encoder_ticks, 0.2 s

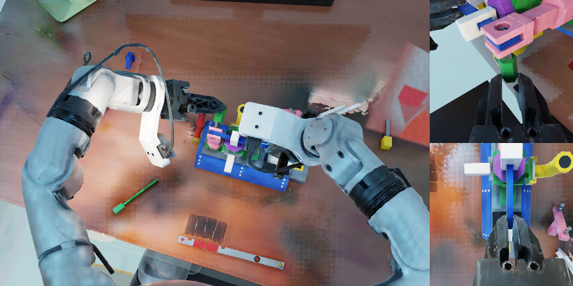R joints -84 -45 83 9 50 34 48, 304 -35 111, 0 45 -90, 100 -1 0, 6. L joints -68 50 -68 46 61 -62 24, 348 68 110, 24 -83 -49, 10 53 -84, 16. Camera 97 3 961, 22 6 -97, 26 -96 0
1094,1534,2991,2151,2622,2439,2598,6,1269,2613,1272,2571,2742,1340,2315,16

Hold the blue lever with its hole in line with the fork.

1094,1534,2991,2151,2622,2439,2598,2,1258,2603,1258,2586,2784,1335,2366,9
